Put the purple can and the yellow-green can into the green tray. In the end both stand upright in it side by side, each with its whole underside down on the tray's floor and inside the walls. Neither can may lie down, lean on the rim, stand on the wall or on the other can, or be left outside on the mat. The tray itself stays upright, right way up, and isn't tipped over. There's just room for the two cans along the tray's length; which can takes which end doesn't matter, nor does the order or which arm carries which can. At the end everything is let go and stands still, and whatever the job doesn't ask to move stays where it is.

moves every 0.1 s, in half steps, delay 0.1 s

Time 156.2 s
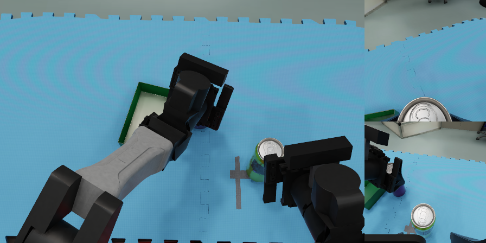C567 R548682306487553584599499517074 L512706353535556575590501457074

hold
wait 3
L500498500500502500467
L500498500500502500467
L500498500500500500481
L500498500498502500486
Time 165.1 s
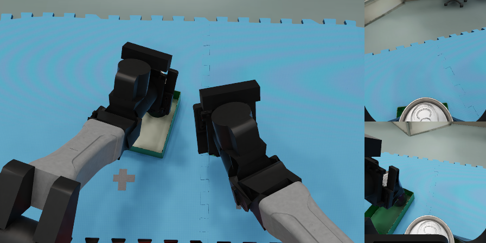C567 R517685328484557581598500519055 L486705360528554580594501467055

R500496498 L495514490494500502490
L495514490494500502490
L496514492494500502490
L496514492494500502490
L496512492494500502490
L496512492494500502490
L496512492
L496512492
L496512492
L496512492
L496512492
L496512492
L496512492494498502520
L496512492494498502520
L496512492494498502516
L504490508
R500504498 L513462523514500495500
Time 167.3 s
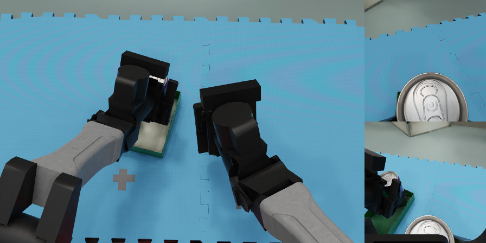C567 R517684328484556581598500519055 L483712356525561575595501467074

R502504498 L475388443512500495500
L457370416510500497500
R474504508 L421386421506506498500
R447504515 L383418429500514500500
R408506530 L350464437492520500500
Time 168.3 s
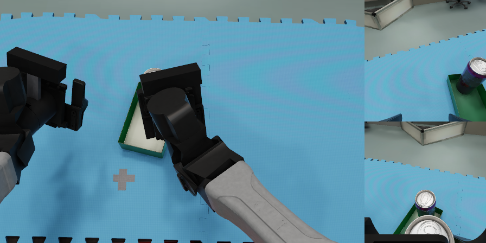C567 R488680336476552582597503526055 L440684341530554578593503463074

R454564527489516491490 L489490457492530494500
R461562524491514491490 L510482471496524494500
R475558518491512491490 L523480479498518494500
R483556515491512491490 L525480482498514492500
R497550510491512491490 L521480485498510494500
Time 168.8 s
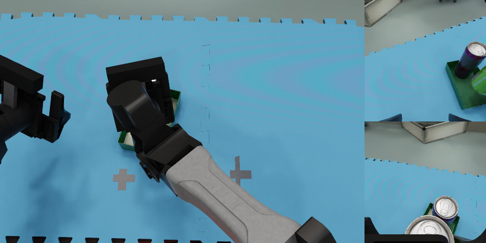C567 R478684340478553582597503524055 L435685338537557574589501455074

R505546510494512492490 L519480487500510494500
R508544508494510492490 L515482489500508496500
R508544508494510492490 L512486493500504496500
R508544508494510492490 L506494496
R508544508494510492490
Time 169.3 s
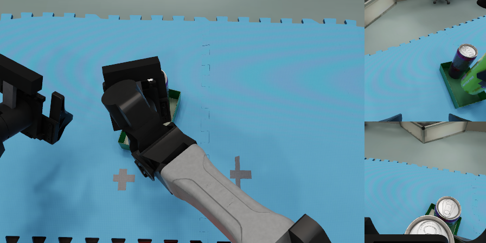C567 R477684340480553582597502523055 L438682336541556572587499451074

R508542504494508492490 L502504498
R508532500494504492490
R504514498
hold
R496486504
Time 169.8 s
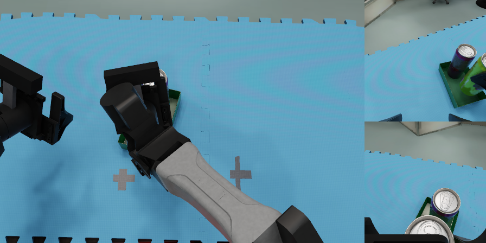C567 R479691340485558580598499519055 L438683336541556572587499451074

R496488504
R498494502
R498496500
R498496500
hold
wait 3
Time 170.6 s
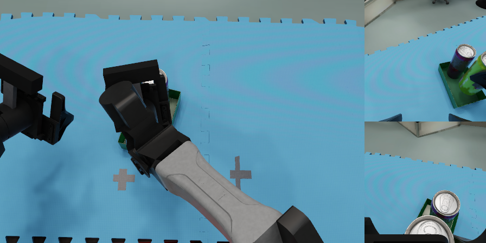C567 R478690341485557581598499519055 L438683336541556572587498451074

R498504500
R498508502
R498524502
R498538502
R500556500
R502576498
R506590494
R508594492496500496490
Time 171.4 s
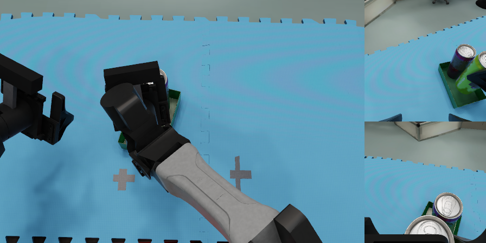C567 R477693342484554582598501519055 L438683336541556572587498451074

R508580492
R506562496
R502540498
R502528498
R504526496
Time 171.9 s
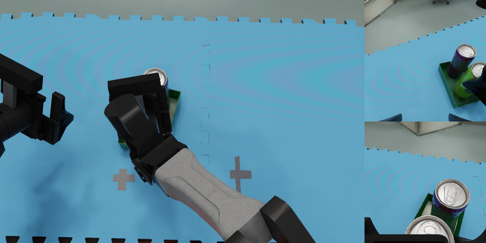C567 R478700342484555582598500519055 L438683336541556572587498451074

R506530494
R508532492
R508534492
R508532492
R504524496
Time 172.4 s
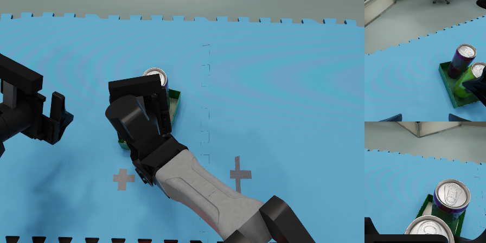C567 R478702341484555582598500519055 L438683336541556572587498451074

R502512498
hold
hold
hold
R500502500500500500519
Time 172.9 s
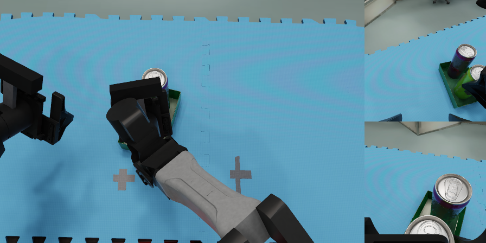C567 R478704341484556582598500519055 L438683336541556572587498451074

R500502500500500500519
R500502500500500500517
R506510492494500496500
R509516487492500494500
R509516487492500492500
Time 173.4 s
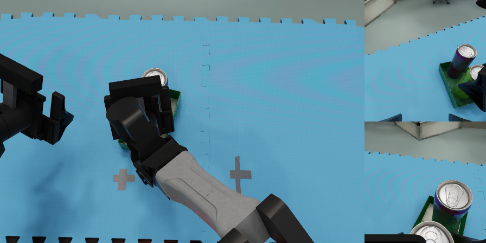C567 R477702342483552584598502519074 L438683336541556572587499451074

R509516487492500492500
R512496471492500494500
R513474455494500496500
R516440433
R519402417
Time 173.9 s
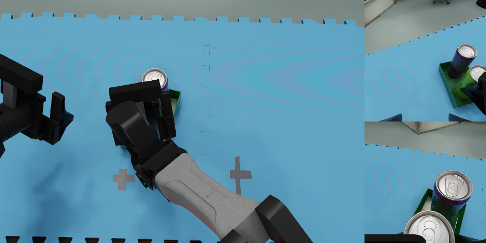C567 R479705336485558580598498520074 L438683336541556572587499451074

R515372423506500506500
R514364431509502509500
R517390443506504508500
R523424447
R524464462
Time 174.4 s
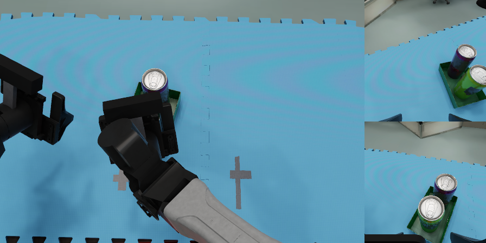C567 R479684324482554582598501521074 L438683336541556572587499451074

R523486475
R519492487
R515488491
R512484493
R512482493
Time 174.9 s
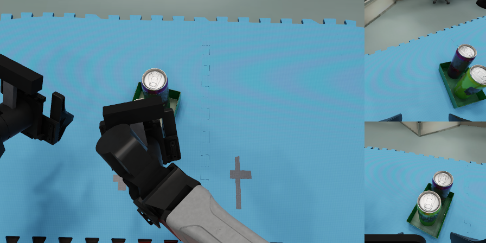C567 R481685321484557581598499520074 L438683336541556572587499451074

R510482495
R506480500
R500484502
R500494502
hold
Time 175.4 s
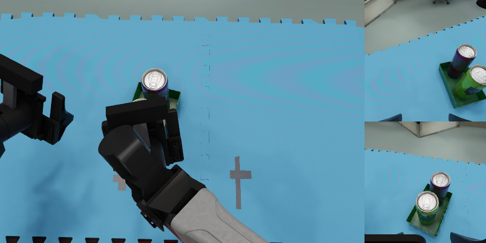C567 R482682320484556581598500519074 L438683336541556572587499451074

hold
hold
hold
hold
hold
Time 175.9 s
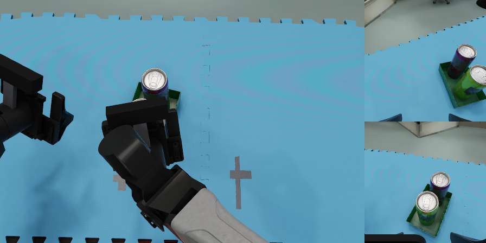C567 R482682320484556581598500519074 L438683336541556572587499451074

hold
hold
hold
hold
hold
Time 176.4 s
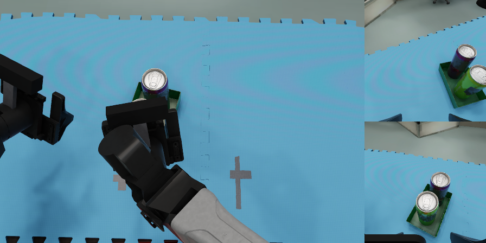C567 R482682320484556581598500519074 L438683336541556572587499451074

hold
hold
hold
hold
hold
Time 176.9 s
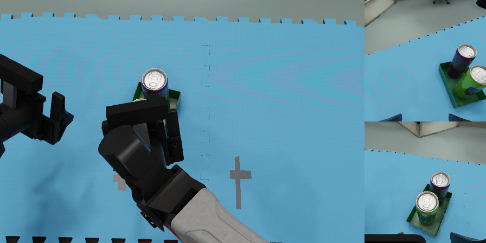C567 R482682320484556581598500519074 L438683336541556572587499451074

done
